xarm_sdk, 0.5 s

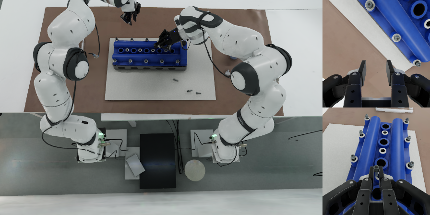R 501 10 156, -10 83 -56, 99 12 1, 12. L 639 153 196, 3 4 -100, -74 68 0, 36. Camera -181 -22 1149, 29 0 -96, 0 -100 0
right.set_servo_cartesian([500.5, 10.3, 156.2, 178.9, -56.2, 98.1])
right.set_gripper_position(117)
left.set_servo_cartesian([639.3, 153.0, 195.6, 179.8, 2.6, -132.6])
left.set_gripper_position(350)

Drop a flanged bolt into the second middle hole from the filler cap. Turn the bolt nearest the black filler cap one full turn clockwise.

right.set_servo_cartesian([507.3, 23.3, 142.5, 180.5, -59.7, 96.2])
right.set_gripper_position(0)
left.set_servo_cartesian([653.9, 168.9, 191.3, 179.7, 0.4, -125.3])
left.set_gripper_position(354)
